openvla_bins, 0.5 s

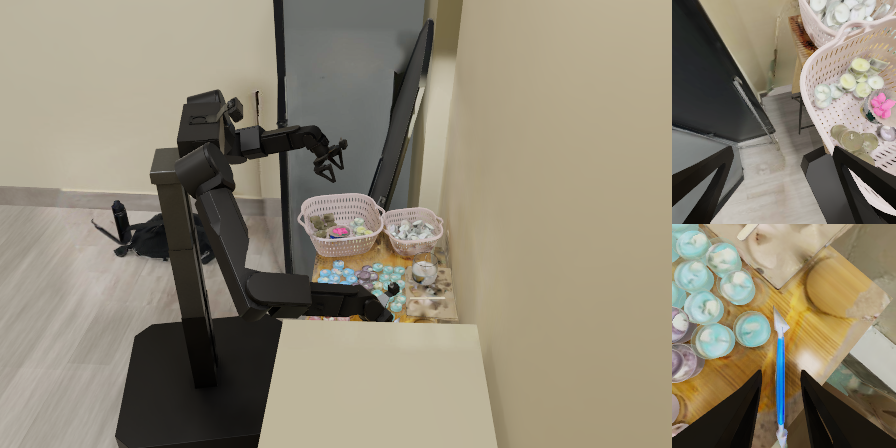R 138 297 1743, 40 55 74, 61 45 -66, 38. L 4 -190 2214, 54 78 32, -30 54 -79, 99. Camera 1255, 0 -83 -56

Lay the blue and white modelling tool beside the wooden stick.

128 134 132 128 128 128 98 128 128 128 128 128 128 252
